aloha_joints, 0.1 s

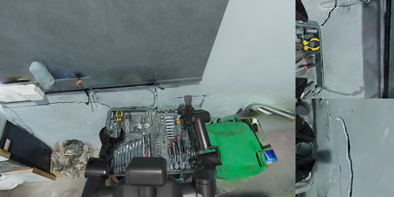R joints -40 -24 15 -73 -38 60 -11, 671 -307 230, 67 1 -74, 2 -100 0, 39. L joints 20 11 3 -138 10 39 -4, 473 219 335, 94 -16 -29, -17 -99 -1, 105. Camera -85 -8 1469, 57 -1 -82, -4 -100 -1
[0.352, 0.192, 0.052, -2.403, 0.171, 0.680, -0.067, 1.00, -0.693, -0.417, 0.258, -1.280, -0.657, 1.053, -0.195, 0.37]

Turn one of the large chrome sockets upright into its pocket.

[0.352, 0.192, 0.052, -2.403, 0.171, 0.680, -0.067, 1.00, -0.690, -0.413, 0.267, -1.262, -0.649, 1.031, -0.187, 0.36]
